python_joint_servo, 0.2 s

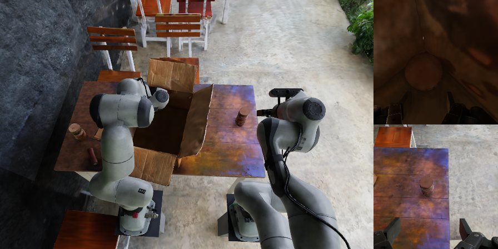R joints -5 -64 -5 -161 -1 126 -10, 356 -338 399, 50 -1 -87, 3 -100 3, 87. L joints -9 28 8 -126 66 167 -102, 599 270 29, 37 26 -89, 59 -81 1, 57. Camera -188 20 1242, 49 2 -87, 5 -100 0
right.servo_j([-0.086, -1.114, -0.093, -2.810, -0.026, 2.202, -0.171])
right.gripper.move(0.087)
left.servo_j([-0.164, 0.489, 0.134, -2.202, 1.144, 2.907, -1.785])
left.gripper.move(0.057)

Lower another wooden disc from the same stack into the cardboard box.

left.servo_j([-0.083, 0.254, 0.007, -2.343, 0.879, 2.794, -1.519])
left.gripper.move(0.069)
